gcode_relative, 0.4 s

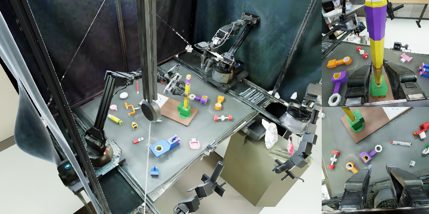R 3 -269 210, 6 48 -88, 97 -22 -6, 30. L -56 -67 170, -92 -30 -25, -31 95 0, 21. Camera -682 661 1017, 54 -46 -71, -66 -75 0

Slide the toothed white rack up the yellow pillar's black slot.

T1 G91 G1 X18.3 Y9.4 Z-15.3 A-10.3 B-1.8 C12.4 S29.2
T2 G91 G1 X-8.8 Y1.7 Z39.8 A-7.1 B-0.7 C-0.5 S0.0
